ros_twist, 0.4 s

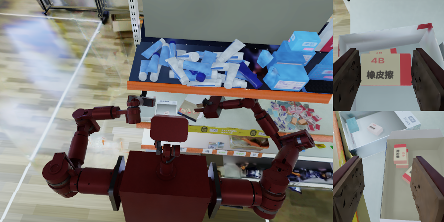R 474 -155 120, 23 77 -60, 92 -37 -11, 31. L 541 155 80, 66 -8 -74, -11 -99 1, 33. Camera -167 -1 1029, 55 2 -83, 7 -100 2

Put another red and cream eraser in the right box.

right_twist: {linear: {x: -0.145, y: -0.133, z: 0.051}, angular: {x: 0.16, y: -0.09, z: 0.11}}
right_gripper: {position: 0.028}
left_twist: {linear: {x: 0.000, y: 0.000, z: 0.001}, angular: {x: 0.00, y: 0.00, z: 0.00}}
left_gripper: {position: 0.022}
